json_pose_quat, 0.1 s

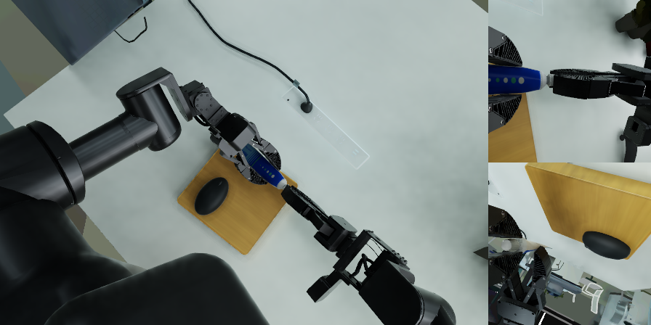R 312 89 151, -3 93 -36, -44 31 84, 17. L 309 158 138, 17 -72 -67, -98 -9 -15, 35. Camera 142 43 957, 16 20 -97, 77 -64 0
{"right": {"position": [0.312, 0.089, 0.151], "rotation": [0.115, -0.196, 0.800, 0.555], "gripper": 0.017}, "left": {"position": [0.309, 0.158, 0.138], "rotation": [0.220, 0.656, -0.636, 0.342], "gripper": 0.035}}

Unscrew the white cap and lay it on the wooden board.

{"right": {"position": [0.311, 0.090, 0.154], "rotation": [0.242, -0.376, 0.731, 0.516], "gripper": 0.000}, "left": {"position": [0.309, 0.158, 0.139], "rotation": [0.221, 0.655, -0.636, 0.343], "gripper": 0.000}}
